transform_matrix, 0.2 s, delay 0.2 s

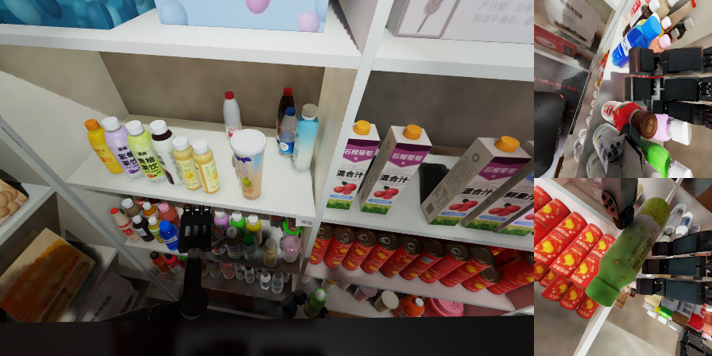R 252 -166 76, 86 -50 -10, -51 -86 -6, 27, tips -112 -60 135, -119 -122 124, -81 -124 122, -49 -130 117. L 483 201 151, 10 3 -99, 71 70 9, 0, tips -112 70 128, -112 116 128, -52 82 92, -31 101 84. Base. Camera 40 0 951, 68 -1 -74, -1 -100 0
right matrix: 0.057 -0.507 0.860 0.252 -0.102 -0.860 -0.500 -0.166 0.993 -0.059 -0.100 0.076; gripper: 0.027; thumb: -0.112 -0.060 0.135; index: -0.119 -0.122 0.124; middle: -0.081 -0.124 0.122; ring: -0.049 -0.130 0.117
left matrix: -0.699 0.709 0.098 0.483 0.714 0.700 0.027 0.201 -0.050 0.089 -0.995 0.151; gripper: 0.000; thumb: -0.112 0.070 0.128; index: -0.112 0.116 0.128; middle: -0.052 0.082 0.092; ring: -0.031 0.101 0.084
base: 0.000 0.000 0.000

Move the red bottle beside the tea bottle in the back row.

right matrix: 0.056 -0.507 0.860 0.252 -0.102 -0.860 -0.500 -0.166 0.993 -0.060 -0.100 0.076; gripper: 0.025; thumb: -0.112 -0.059 0.135; index: -0.119 -0.122 0.125; middle: -0.081 -0.124 0.123; ring: -0.048 -0.130 0.117
left matrix: -0.701 0.708 0.084 0.482 0.711 0.703 -0.001 0.201 -0.060 0.060 -0.996 0.163; middle: -0.052 0.083 0.092; ring: -0.031 0.102 0.084
